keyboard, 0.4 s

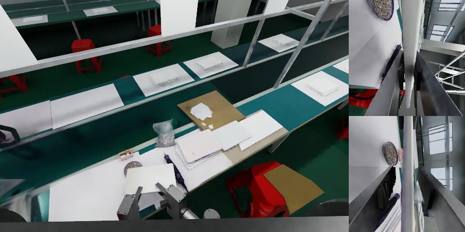R -59 858 275, -69 28 67, -5 -94 34, 30. L -148 857 262, 19 32 93, -5 -94 34, 10. Base. Camera 1017, 2 75 66, 100 -2 0

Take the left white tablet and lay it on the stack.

R> a1 w1 x30 L> x10
